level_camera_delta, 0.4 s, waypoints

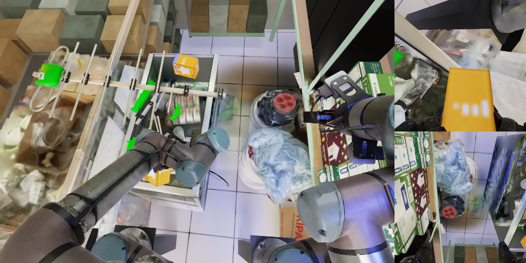R 300 566 274, 4 89 46, -100 2 5, 88. L -189 872 230, -70 71 -7, -64 -66 -40, 63. Camera 984, -6 92 39, 100 6 0

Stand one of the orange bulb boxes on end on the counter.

L484513521580435515461
